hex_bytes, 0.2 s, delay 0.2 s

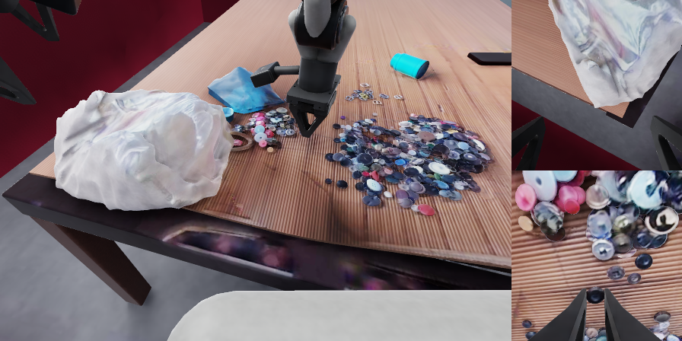R 97 287 388, 1 100 0, 43 0 90, 14. L -251 118 287, 1 92 40, -1 40 -92, 89. Base. Camera 317, 0 71 70, 100 0 0

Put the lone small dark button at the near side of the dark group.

7F381E8067FC8067F7E3F80080080080080080001C800800800
